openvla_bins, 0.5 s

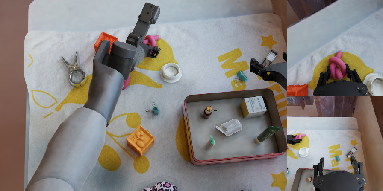R 294 -83 755, -14 -51 85, 98 -18 5, 72. L 15 -151 991, 28 -28 92, 91 38 -16, 40. Camera 879, 0 -38 -93

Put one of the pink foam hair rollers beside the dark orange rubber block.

128 128 128 128 128 128 255 129 128 128 128 128 128 0
